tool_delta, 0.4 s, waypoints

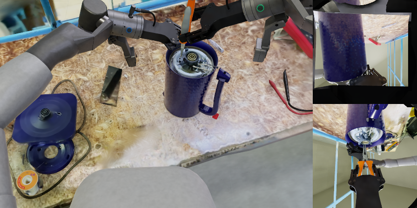R 83 494 504, -80 57 19, -23 0 -97, 56. L 104 584 560, 93 34 11, -12 1 99, 3. Camera 803, 2 85 52, 100 -3 0

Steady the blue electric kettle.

R487502492499500499493 L500500500500500500497
